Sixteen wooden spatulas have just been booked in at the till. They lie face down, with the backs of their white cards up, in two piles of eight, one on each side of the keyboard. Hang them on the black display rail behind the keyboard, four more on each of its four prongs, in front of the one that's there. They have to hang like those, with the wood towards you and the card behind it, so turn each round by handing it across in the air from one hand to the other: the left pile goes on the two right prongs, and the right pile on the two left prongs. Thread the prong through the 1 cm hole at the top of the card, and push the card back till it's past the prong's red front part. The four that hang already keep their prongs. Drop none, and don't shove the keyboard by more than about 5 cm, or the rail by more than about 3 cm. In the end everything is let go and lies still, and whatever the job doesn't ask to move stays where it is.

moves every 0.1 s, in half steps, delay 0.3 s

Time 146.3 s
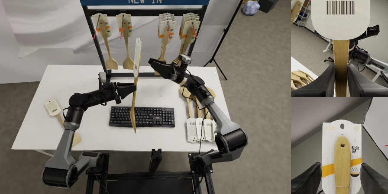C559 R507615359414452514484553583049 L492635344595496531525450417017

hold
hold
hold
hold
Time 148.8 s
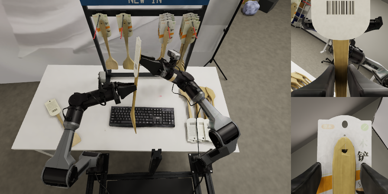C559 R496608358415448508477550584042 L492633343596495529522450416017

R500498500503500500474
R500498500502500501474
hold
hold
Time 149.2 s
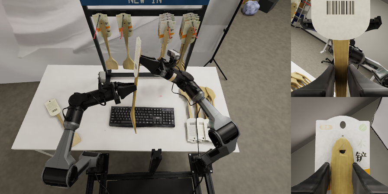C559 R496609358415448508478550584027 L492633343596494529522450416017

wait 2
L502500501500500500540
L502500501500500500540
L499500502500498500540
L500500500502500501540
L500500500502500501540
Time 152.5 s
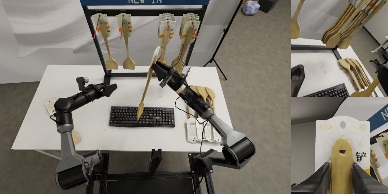C559 R513628369428458556541539582027 L459659363567530568570444456099

R549514506509532492490 L422542517482478516500
R549512506509532492490 L424540516482480516500
R548510507507532491490 L420538513480480515500
R549508509507532488490 L415538514480480515500
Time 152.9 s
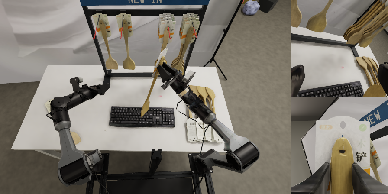C559 R520632370436460566557534575027 L447667366555542572579445472099

R547508509507530488490 L416536512480480515500
R547506509507530488490 L417536511479480514500
R547506512507532485490 L417536508478480515500
R547504512507532485490 L415534507478480515500
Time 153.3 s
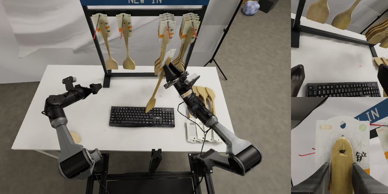C559 R528634373447461575570529565027 L433673369543554572585450487099

R547500515507532485490 L413534507479480517500
R547498515507532485490 L410534507480480515500
R547496515507532485490 L408534506480478515500
R547492515508532483490 L405534506480478515500
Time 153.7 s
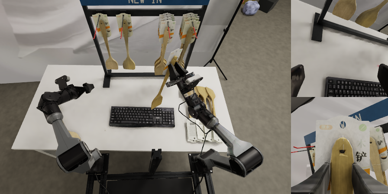C559 R533636376456463582581524554027 L422678370533564570589455500099

R549488516508532483490 L405532506479478517500
R548486517510532485490 L405532506481478518500
R548482517510532485490 L405532504481478518500
R546480519511534486490 L403534502481476518500
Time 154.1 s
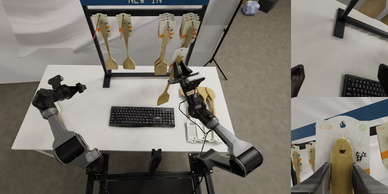C559 R541637379469465588591517539027 L407684372520575564591463516099

R548480520511534486490 L403532502482478516500
R549480521511536486490 L405532504482478516500
R552480521511536486490 L405532504481478518500
R552480521511536486490 L405532504481478518500
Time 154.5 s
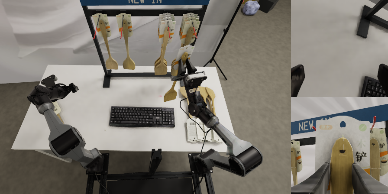C559 R548636383481465592597509524027 L393690372507583556591472529099

R542482521509528489490 L403532502482478519500
R531484519507520491490 L403530500482478519500
R522486517508514493490 L409528499483480518500
R516488512507510495490 L432518499489486514500
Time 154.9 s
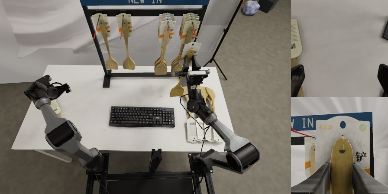C559 R554635386493464593600504509027 L381696373496588547590482540099

R511488509507508495490 L442512500492488514500
R511488506507506495490 L447510499493488512500
R509488505507506495490 L449508500493490512500
R509488505507506495490 L454508499494490511500
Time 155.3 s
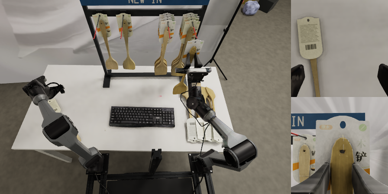C559 R557634390499463593600502502027 L369702373486592537586493550099

R506486502507506495490 L460504499495492509500
R506486502507506495490 L466502498497494508500
R507486501507504495490 L468502498497494508500
R507486501507504495490 L470502499497494508500
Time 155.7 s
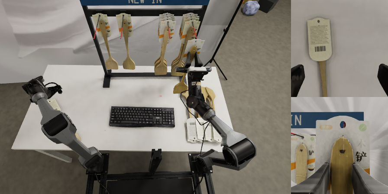C559 R558635391500463593600501500027 L362704374480593532584499555099

R507488501505504497490 L471502498497494508500
R504488501507504495490 L473502499497494508500
R503488500507504495490 L478498498498496506500
R503490500507504495490 L484496498
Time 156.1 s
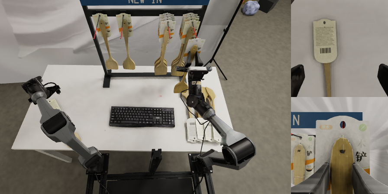C559 R559634392501463593600501499027 L358706374478593530582502557099

R502488497507504495490 L490494497
R502486497507504495490 L490496497
R502488497505502497490 L490496497
R500492497 L490496497
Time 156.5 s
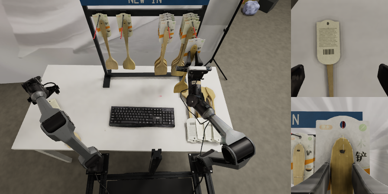C559 R559635393502463593600501499027 L357706374476593528581503558099

L492496497
L494496498
L496498499
hold
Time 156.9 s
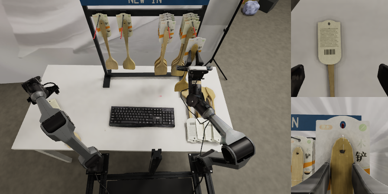C559 R559633392502461592600500498027 L356706374475593528581504558099

hold
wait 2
R502500504 L501524486496498499460
R502502507 L504550470491498498460
R504502508498502499490 L506564461490496497460
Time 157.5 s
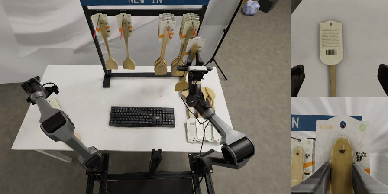C559 R559633392502461592600500498027 L355706373475593528581505559099

R501502508 L508570458490496497479
R499502507 L507570459491494498492
R501504508 L506562464493496499500
R501506508 L505566465494496501500
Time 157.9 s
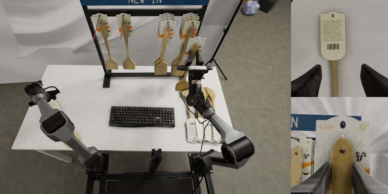C559 R560633393502460592600499497027 L356714369475594523580506559049

R501506508 L505572468494496501500
R501504508 L504568473
R501502508 L503574477496498499500
R499502507 L502578481
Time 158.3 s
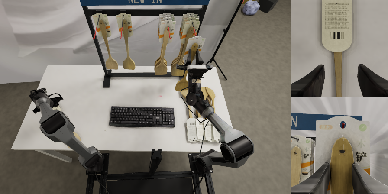C559 R560633394503461592600498496027 L356724364476595519579508561044

R499504507 L504580482495498496500
R499504504 L506556487
R499506507499500502490 L506548489
R500506510 L505542491
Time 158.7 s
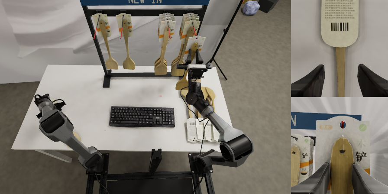C559 R560633395503461592600498496027 L356734360475595517578510562044

R500506510 L505544491
R501504508498500503490 L505542491
R502502507 L505536491
R501502506 L506526492
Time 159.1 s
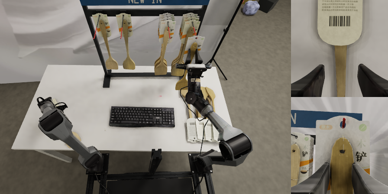C559 R560634396503461592600498496027 L356743359475595517578510562044

R503504510 L507524491
R502506514498502503490 L507524491
R501504518 L507528491
R501504518 L507528491
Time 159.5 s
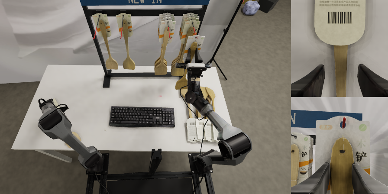C559 R560634397503461592600498495027 L356747359475595517578510562044

R503504512 L507522491
R502504507 L507516491
R502504504 L507512491
R502504501 L509512492
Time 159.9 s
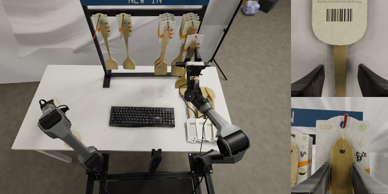C559 R559634399504461592600498495027 L356749359475595517578510562044

R502502501 L509512492
L508508493
L504504495
hold
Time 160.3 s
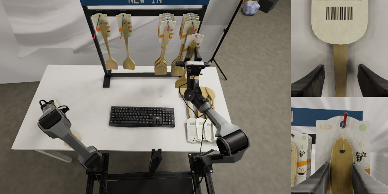C559 R559634400504461592600498495027 L356750358475595516578510562044

hold
hold
hold
R499502530500496500490 L498500499500500500460
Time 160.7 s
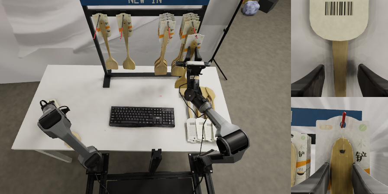C559 R560634400505462592600499494027 L357751358476596516578510562044

R500500561501494498490 L497500498500500500460
R498502570501492498490 L497500498500500500471
R496504576501492498490 L498500499500500500484
R496502579501492498490 L498500499500500500484
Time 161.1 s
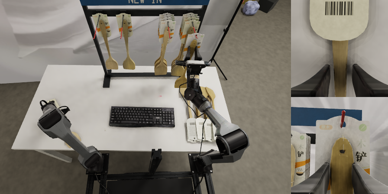C559 R560634402505462592600500495027 L357751358476596516578510562023

R495500570501492498490 L498500499500500500484
R495502557 L503490500
R495500545 L504480501500502500490
R496502527501498498524 L526460503504508495490
